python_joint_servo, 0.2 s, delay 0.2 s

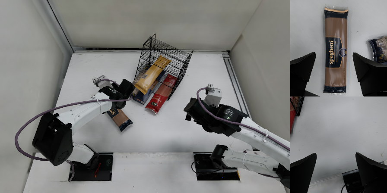R joints 52 56 54 -68 41 60, 180 -215 175, 67 -20 -72, -27 -96 2, 87. L joints -35 84 58 -51 -49 -71, 287 232 118, 56 52 -65, 67 -74 -2, 84. Camera -109 45 854, 50 0 -87, -1 -100 0
right.servo_j([0.916, 0.980, 0.950, -1.190, 0.710, 1.049])
right.gripper.move(0.087)
left.servo_j([-0.613, 1.459, 1.012, -0.886, -0.853, -1.233])
left.gripper.move(0.084)

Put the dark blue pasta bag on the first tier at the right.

right.gripper.move(0.088)
left.servo_j([-0.629, 1.483, 0.911, -0.751, -0.867, -1.241])
